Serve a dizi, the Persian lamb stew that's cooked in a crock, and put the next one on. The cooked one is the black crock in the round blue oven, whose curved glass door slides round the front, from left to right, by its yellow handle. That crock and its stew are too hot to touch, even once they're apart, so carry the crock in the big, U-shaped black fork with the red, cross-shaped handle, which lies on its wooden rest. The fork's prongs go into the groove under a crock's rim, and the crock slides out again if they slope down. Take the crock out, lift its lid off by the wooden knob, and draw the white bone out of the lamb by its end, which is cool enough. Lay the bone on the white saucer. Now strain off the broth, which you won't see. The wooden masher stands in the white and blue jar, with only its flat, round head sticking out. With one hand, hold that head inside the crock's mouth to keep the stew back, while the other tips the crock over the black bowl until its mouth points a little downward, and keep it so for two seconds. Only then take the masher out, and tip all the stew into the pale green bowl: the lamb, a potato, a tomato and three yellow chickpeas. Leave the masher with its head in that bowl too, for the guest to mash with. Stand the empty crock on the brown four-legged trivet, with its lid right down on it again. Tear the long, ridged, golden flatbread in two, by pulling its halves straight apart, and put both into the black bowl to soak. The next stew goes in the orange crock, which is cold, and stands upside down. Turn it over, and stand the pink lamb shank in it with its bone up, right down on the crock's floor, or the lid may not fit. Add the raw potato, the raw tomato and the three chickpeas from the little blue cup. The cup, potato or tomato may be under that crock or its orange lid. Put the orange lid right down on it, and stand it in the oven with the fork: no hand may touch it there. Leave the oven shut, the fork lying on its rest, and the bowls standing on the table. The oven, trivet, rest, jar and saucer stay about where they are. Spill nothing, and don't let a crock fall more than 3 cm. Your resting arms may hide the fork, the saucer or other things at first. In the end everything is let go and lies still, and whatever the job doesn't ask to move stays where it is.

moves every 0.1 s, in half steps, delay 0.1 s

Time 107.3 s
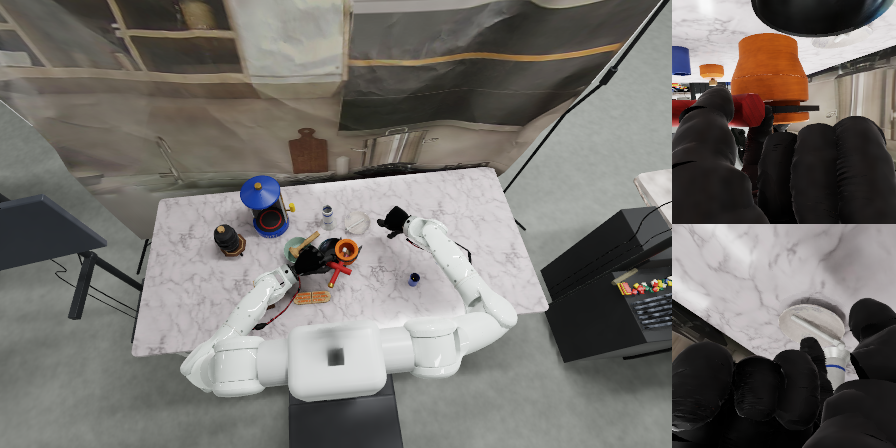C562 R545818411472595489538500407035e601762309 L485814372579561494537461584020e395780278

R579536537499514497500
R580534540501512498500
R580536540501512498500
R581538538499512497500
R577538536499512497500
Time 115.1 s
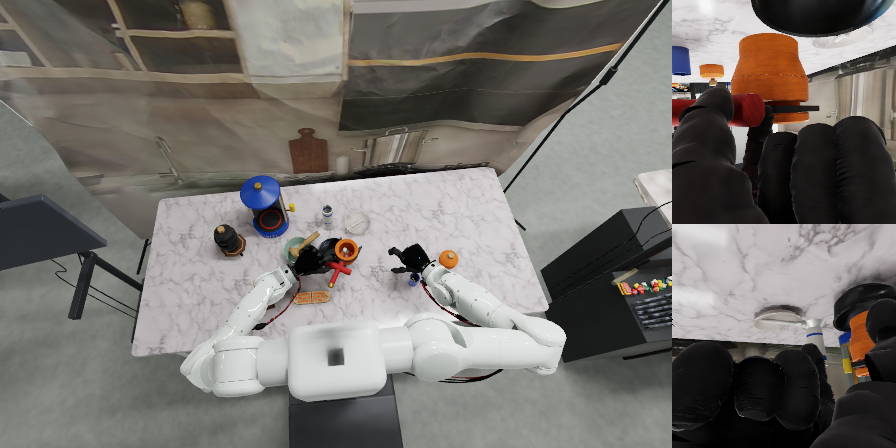C562 R550818373428570500506506400049e617739284 L485814372579561494537461584020e395780278

R593570466492528519506
R586568469492528519500
R571562473494524515500
R561552478494518513500
R534526489497510508500
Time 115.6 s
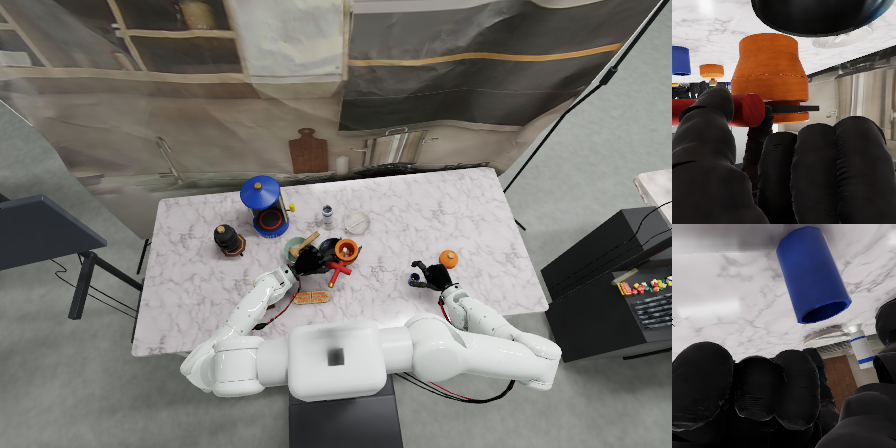C562 R569833366419558512485500401054e615744277 L485814372579561494537461584020e395780278

R514508500
hold
hold
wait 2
R496512499
R490524500
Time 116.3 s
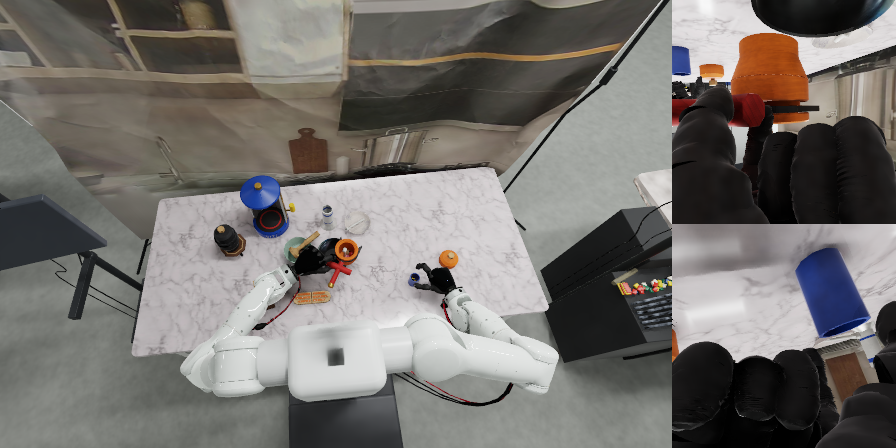C562 R571835366419557514483500401054e614748275 L485814372579561494537461584020e395780278

R487528501
R488526504
R487528505
R488528504
R493516503
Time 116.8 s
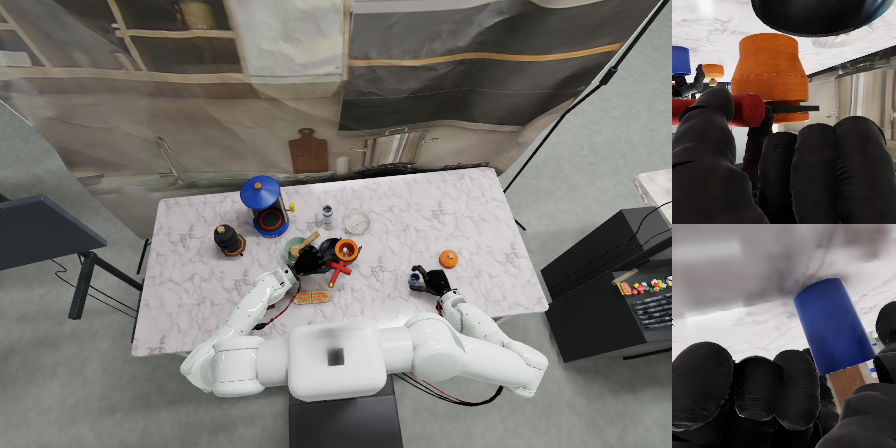C562 R567842366419557514483500401054e610755274 L485814372579561494537461584020e395780278

R499506502
hold
hold
hold
R498498499500498500460
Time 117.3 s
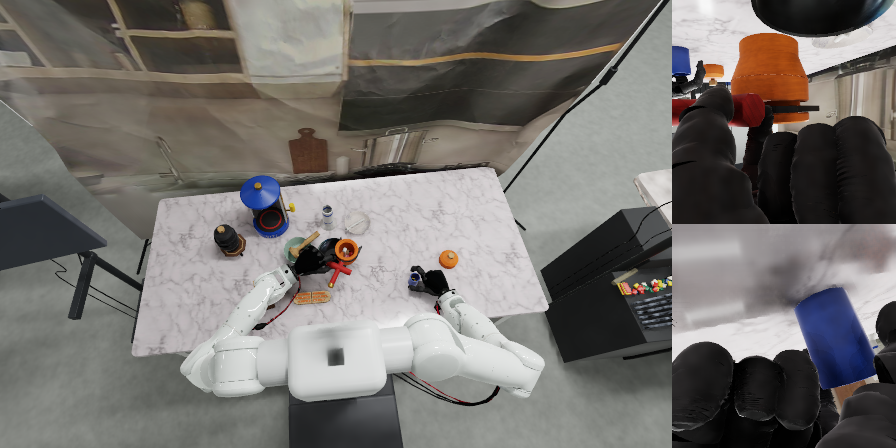C562 R567843367419557514483500402054e609756274 L485814372579561494537461584020e395780278

R498498499500498500460
R500498500501500498469
R500498500499500497470
R500500500498500499470
hold
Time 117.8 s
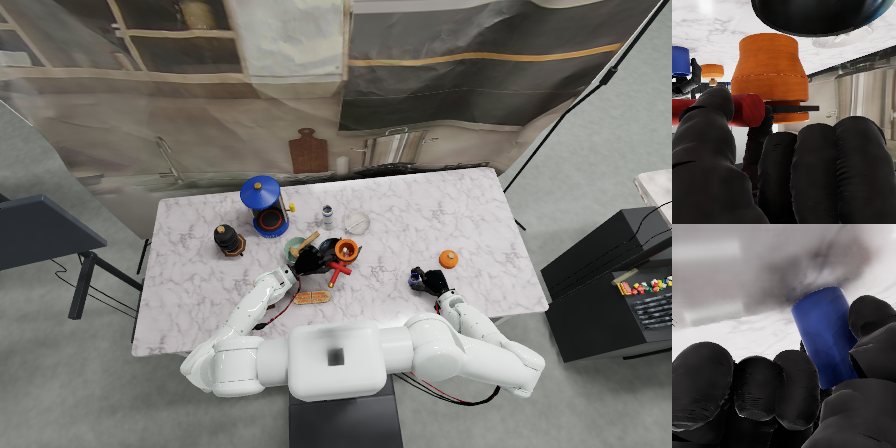C562 R567843366419557514483500401034e611754275 L485814372579561494537461584020e395780278

R502474501
R502448501
R490422508502494497490
R477412509502490497490
R458408520503484495490
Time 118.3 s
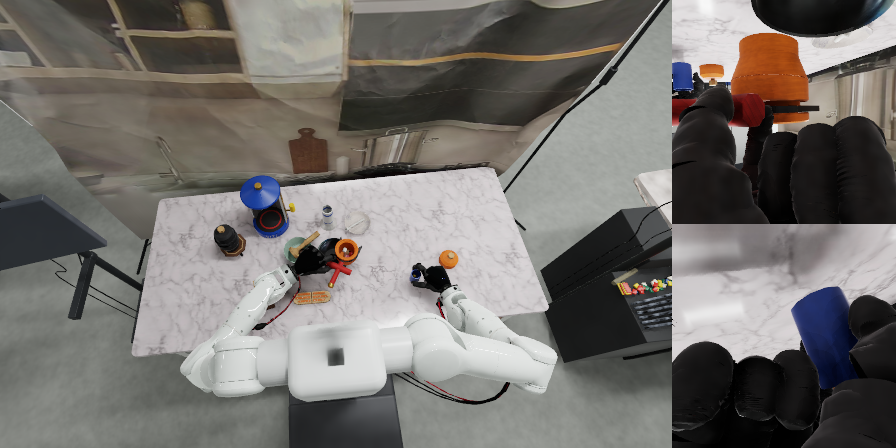C562 R566829368420559512486500401034e615744279 L485814372579561494537461584020e395780278

R443416527504476491490
R433422532503472488490
R429426537503470488490
R423434539503468488490
R422434546506468487490e492564480
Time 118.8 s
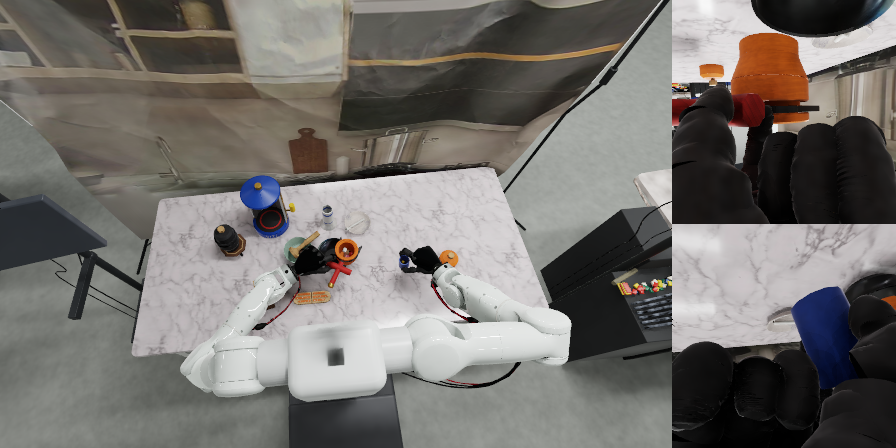C562 R552813374425566495508501400034e618731290 L485814372579561494537461584020e395780278

R419432556508470488490
R416434556508468488490
R413440557508466488490
R415448558509466487490
R415470558509466487490
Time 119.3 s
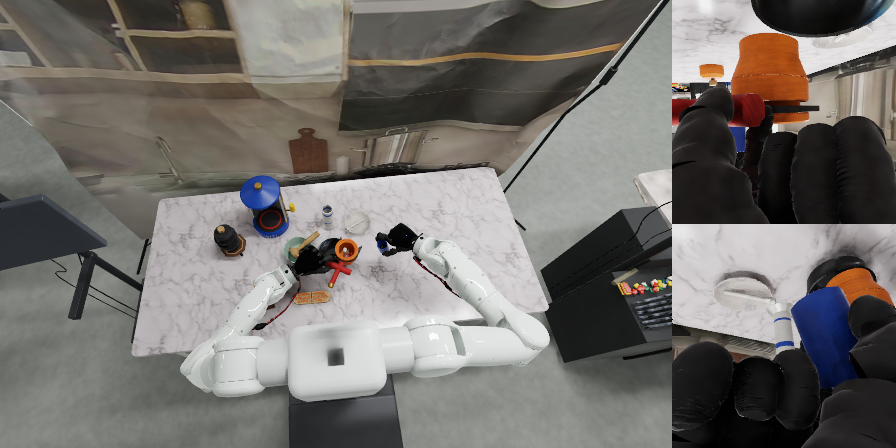C562 R529800387441577475540501409034e610752295 L485814372579561494537461584020e395780278

R414488555506466487490
R430502539513474477490
R445506523522484467490
R460508499526492462490
R466506486529496461490
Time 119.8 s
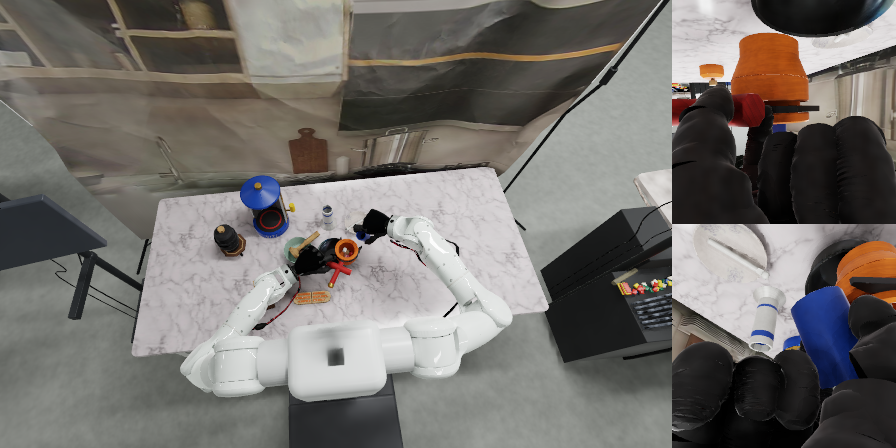C562 R514801395468592478557500418034e599764310 L485814372579561494537461584020e395780278

R474506485524498468490
R477504484519498476490
R487502491508498488490
R492498494
hold
